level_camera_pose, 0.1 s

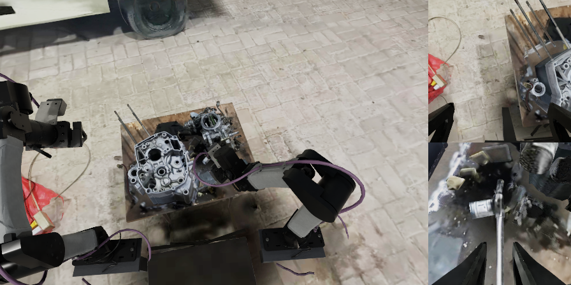R 17 831 410, -34 73 59, 75 -16 64, 25. L -421 569 361, -4 89 46, 100 0 8, 90. Camera 872, 0 85 52, 100 0 0
R504708352466573559575484564025 L395642340496589546600500508090

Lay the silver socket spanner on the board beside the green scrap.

R505711352464572560576485564024
